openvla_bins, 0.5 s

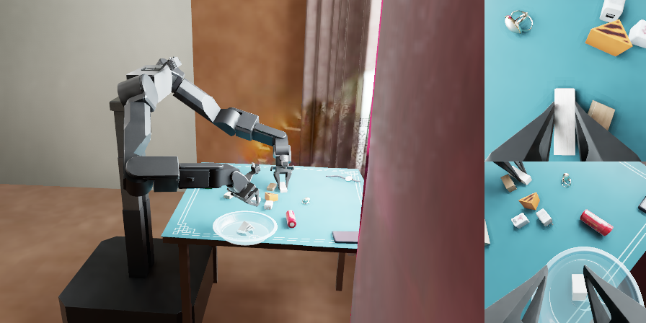R 35 147 1701, 47 62 63, 62 27 -73, 55. L 181 113 2026, 2 99 -17, -100 2 -4, 29. Camera 816, 0 -94 -34

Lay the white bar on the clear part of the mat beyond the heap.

128 128 128 128 128 128 144 128 117 124 130 126 128 51
